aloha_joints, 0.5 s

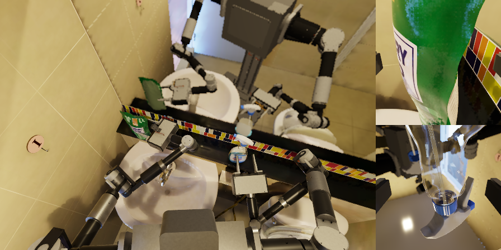R joints -37 68 -44 -114 119 -122 113, 393 -276 160, 98 4 21, -4 100 1, 69. L joints 31 104 144 64 42 -120 103, 589 208 137, 52 82 -26, 85 -53 1, 81. Camera 29 -2 1153, 49 -1 -87, -4 -100 -1
[0.538, 1.813, 2.518, 1.113, 0.728, -2.087, 1.792, 0.99, -0.647, 1.186, -0.767, -1.986, 2.074, -2.135, 1.971, 0.84]

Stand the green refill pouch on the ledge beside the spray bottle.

[0.571, 1.747, 2.508, 1.115, 0.710, -2.036, 1.767, 0.93, -0.647, 1.186, -0.767, -1.986, 2.074, -2.135, 1.971, 0.82]
